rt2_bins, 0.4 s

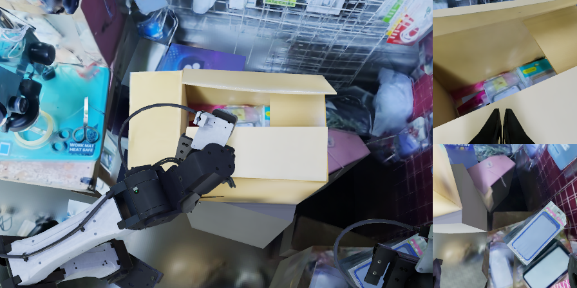R 273 -269 359, 56 12 -82, 21 -98 0, 98. L 320 120 341, 85 9 -53, 9 -100 -2, 5. Camera 69 -15 1054, 30 17 -94, 49 -87 0

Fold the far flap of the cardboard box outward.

0 128 128 128 128 128 128 0 128 128 128 128 128 128 241
